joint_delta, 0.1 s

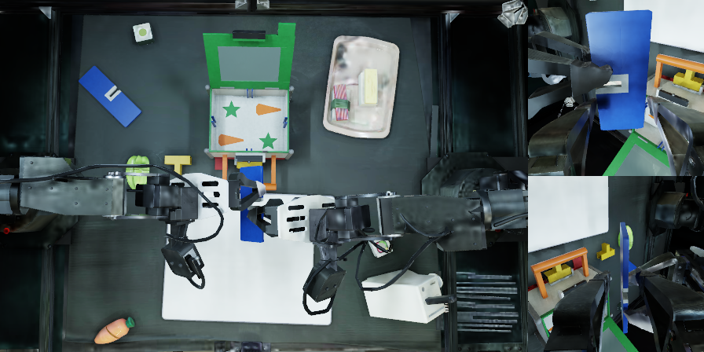R joints 3 -11 23 0 32 -88, -25 -16 232, -5 71 -70, -2 70 71, 25. L joints 0 -8 22 3 31 87, 14 6 227, 0 -71 -71, 0 71 -71, 49. Camera -4 -6 856, 7 -2 -100, 0 -100 2

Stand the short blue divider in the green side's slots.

R500505497502495495501 L500500500500500500486
